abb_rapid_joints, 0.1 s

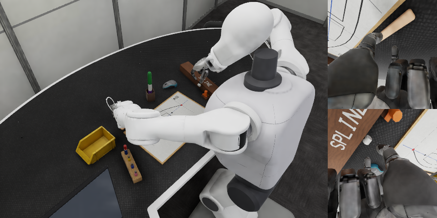R joints 118 -50 -60 97 -70 -8 -28, 472 -299 84, -1 -4 -100, -97 26 0, 30, tips -52 -77 196, -49 -114 196, -28 -79 95, -8 -80 88, 11 -87 81. L joints 91 -34 -33 61 -78 -6 -8, 578 181 51, 0 -14 -99, 100 0 0, 33, tips -50 78 191, -49 121 192, -26 85 90, -5 87 85, 13 92 75. Camera -201 729 1111, 47 -50 -73, -73 -68 0
T_ROB_R: MoveAbsJ [118.0,-50.2,-60.1,96.9,-69.5,-8.2,-27.6], vmax, fine, tool0;
T_ROB_R: g_MoveTo 30.2;
T_ROB_R: Set_thumb [-52.2,-76.8,196.2];
T_ROB_R: Set_index [-49.0,-114.2,195.9];
T_ROB_R: Set_middle [-28.1,-78.8,94.5];
T_ROB_R: Set_ring [-7.5,-80.3,88.3];
T_ROB_R: Set_little [11.3,-86.5,80.8];
T_ROB_L: MoveAbsJ [90.8,-33.7,-32.6,61.3,-78.2,-5.5,-8.1], vmax, fine, tool0;
T_ROB_L: g_MoveTo 33.2;
T_ROB_L: Set_thumb [-49.6,78.3,190.8];
T_ROB_L: Set_index [-49.2,120.9,191.8];
T_ROB_L: Set_middle [-26.5,84.7,90.4];
T_ROB_L: Set_ring [-5.0,87.2,84.7];
T_ROB_L: Set_little [12.6,92.4,75.1];

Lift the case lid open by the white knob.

T_ROB_R: MoveAbsJ [118.0,-50.2,-60.1,97.0,-69.6,-8.3,-27.7], vmax, fine, tool0;
T_ROB_R: g_MoveTo 32.9;
T_ROB_R: Set_thumb [-51.9,-77.5,196.0];
T_ROB_R: Set_index [-48.7,-113.4,195.6];
T_ROB_L: g_MoveTo 36.1;
T_ROB_L: Set_thumb [-49.4,78.7,190.7];
T_ROB_L: Set_index [-49.1,120.7,191.7];
